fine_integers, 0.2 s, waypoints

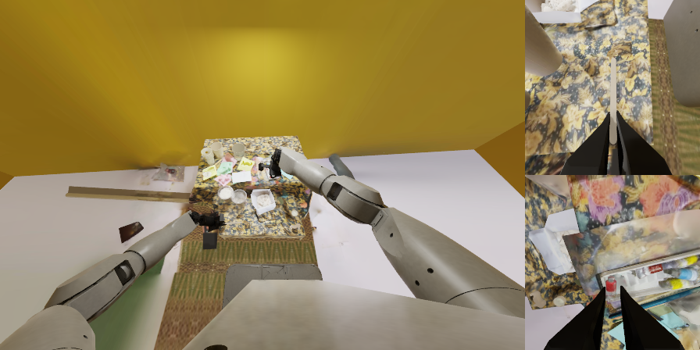R 678 -7 156, 0 16 -99, 100 0 0, 22. L 405 300 18, 6 -65 -76, -100 -9 0, 8. Base. Camera 161 59 969, 54 0 -84, 0 -100 0
67815,-695,15570,-21370,-21403,-1737,2190,40469,29992,1770,19018,-17299,7079,836,0,0,0

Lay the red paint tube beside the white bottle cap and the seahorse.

67986,-586,15666,-21072,-21712,-1756,2170,40457,29980,1769,19018,-17296,7078,322,-2,0,-3
